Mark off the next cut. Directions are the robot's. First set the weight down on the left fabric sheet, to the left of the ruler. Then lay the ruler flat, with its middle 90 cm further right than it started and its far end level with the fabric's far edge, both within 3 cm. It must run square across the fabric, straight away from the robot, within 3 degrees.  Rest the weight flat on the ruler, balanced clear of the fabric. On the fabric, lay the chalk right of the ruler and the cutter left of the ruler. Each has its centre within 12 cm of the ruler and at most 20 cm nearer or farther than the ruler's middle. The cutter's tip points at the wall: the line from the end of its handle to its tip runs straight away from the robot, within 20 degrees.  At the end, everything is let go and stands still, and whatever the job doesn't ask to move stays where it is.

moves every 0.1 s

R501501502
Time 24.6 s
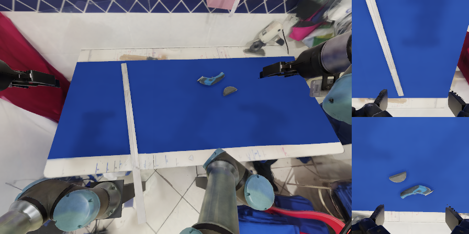C566 R588589330495588547401500489088 L400591313495589546400499491087

R504504506499503502500
R509509513497506504500
R514515520494510506500
R517521527493512507500
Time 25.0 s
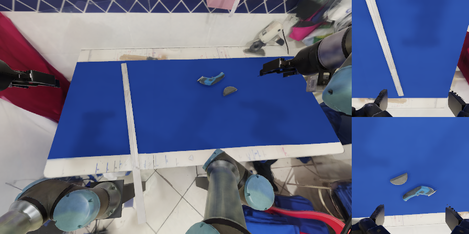C566 R591593335494590543400495498088 L400591313495589546400499491087

R519527532492515508500
R520534537491518509500
R520541541490520509500
R519549544489522509500
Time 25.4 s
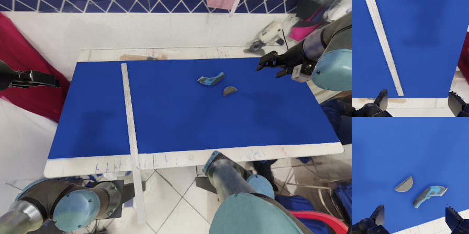C566 R598606349493594534404485522088 L400591313495589546400499491087

R517556546488523508500
R513562547488524507500
R509568545488524505500
R505572543488524504500
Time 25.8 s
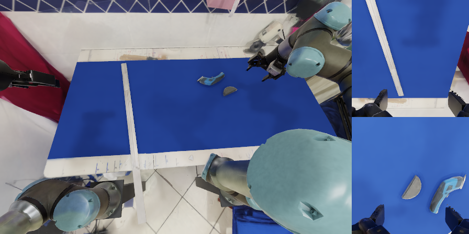C566 R603626363493597523414482549088 L400591313495589546400499491087

R502575539488523503500
R498576535489523502500
R495575530490522500500
R493571525491520499500
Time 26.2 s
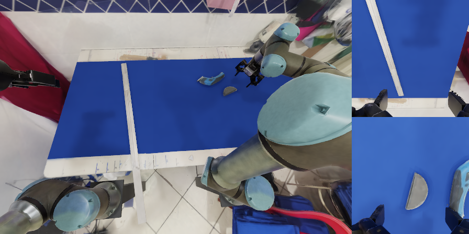C566 R602657378496600509435491576088 L400591313495589546400499491087

R492566520492517499500
R492558515493515499500
R492548511494512498500
R493536507496509498500
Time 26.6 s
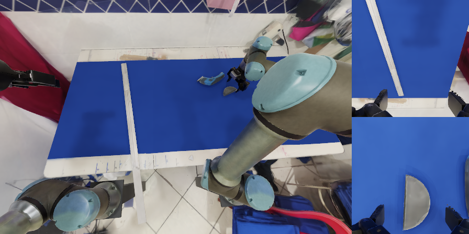C566 R599678383499600501450499587088 L400591313495589546400499491087

R496522504498506499500
R498509502
R499503501
hold
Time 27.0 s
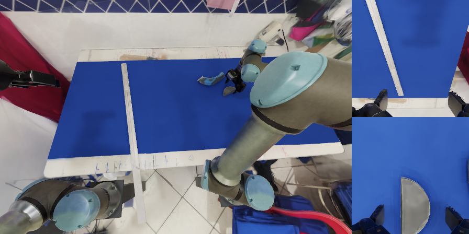C566 R598682383499600499454500589088 L400591313495589546400499491087

hold
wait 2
R501506501500499500486
R501512502500499500486
R501516502500500500488
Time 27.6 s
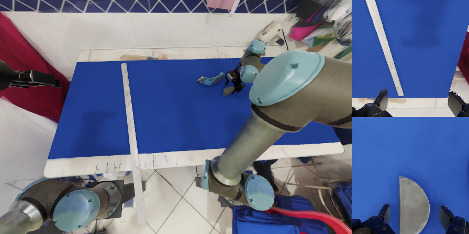C566 R598684384499600500453500588074 L400591313495589546400499491087

R501513501
R501509500
R501507499
R500505499500500500460
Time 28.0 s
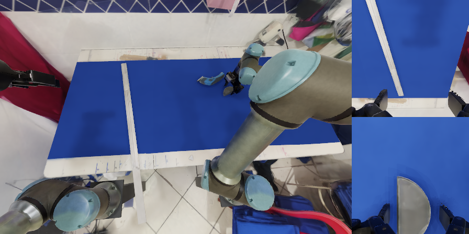C566 R599688384499600500454500589073 L400591313495589546400499491087

R500504499500500500460
R501502499500500500460
R501501499499500500460
R500501499499500500460
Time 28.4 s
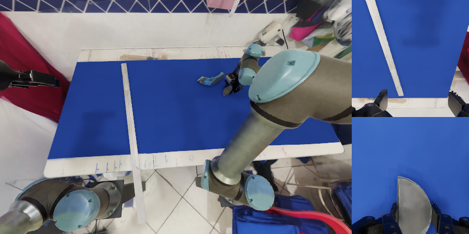C566 R599688384499600500454500589049 L400591313495589546400499491087

R500501499499500500460
R500491499500500500460
R500481499
R490464506
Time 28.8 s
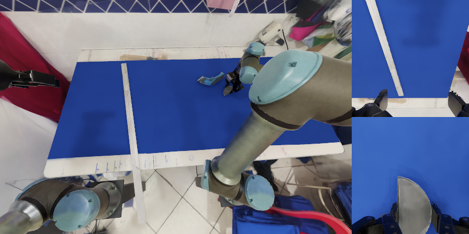C566 R598686384499600499454501589049 L400591313495589546400499491087

R480455514
R471449518
R471450517
R481467511
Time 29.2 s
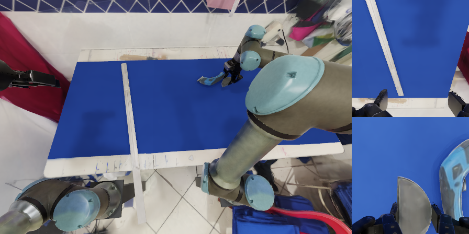C566 R589668389499600499453500589049 L400591313495589546400499491087

R492485505
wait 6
R494500503500498500490
R474500513500493500490
R443502525500486500490
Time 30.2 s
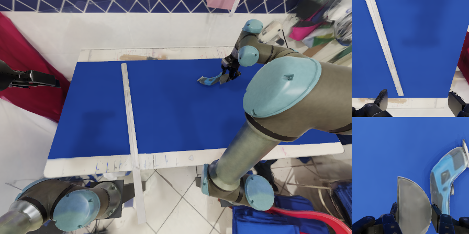C566 R583665393499600500449500586049 L400591313495589546400499491087

R410505534500479500490
R380508535500473500490
R352510529500468500490
R398508515500478500490
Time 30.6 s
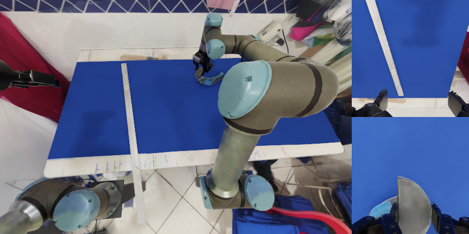C566 R545667403499600500427500568049 L400591313495589546400499491087

R385511505499476500490
R360514492499472500490
R373512492500475500490
R373515475500475500490
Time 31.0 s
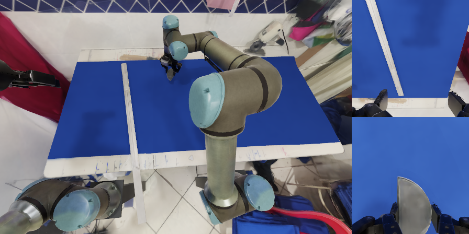C566 R496671402500600499408500539049 L400591313495589546400499491087

R357518458500472499490
R372516461500475500490
R384517449499477500490
R382518435499476500490
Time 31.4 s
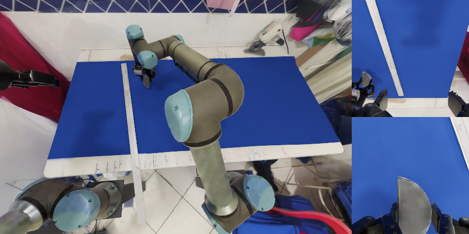C566 R459675390500600499401500514049 L400591313495589546400499491087

R394515441500479500490
R415516440500482500490
R424515438500482500490
R411517425500480500490
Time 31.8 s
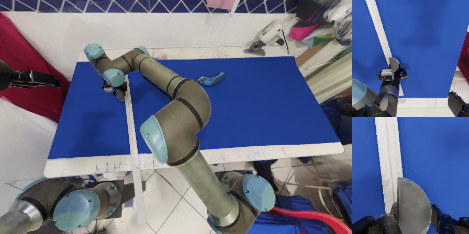C566 R415682361500600499402500482049 L400591313495589546400499491087

R448512451500488499490
R478507479500495499490
R495503494
R500502499
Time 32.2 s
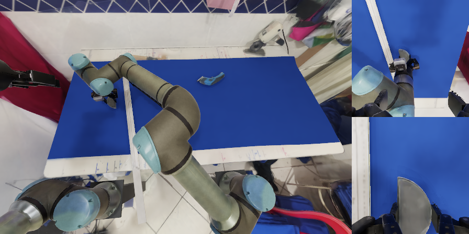C566 R406684352501600499403500475049 L400591313495589546400499491087

R500502499
R500502499
R500502499
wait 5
R500505500
R500509500
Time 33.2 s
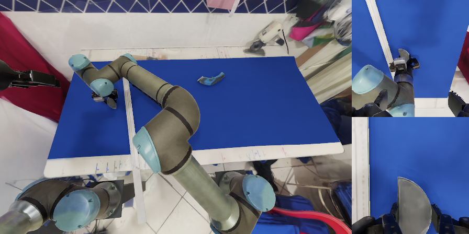C566 R406685352501600499403501475049 L400591313495589546400499491087

R500509500
R500506500
R500504500
R500503500
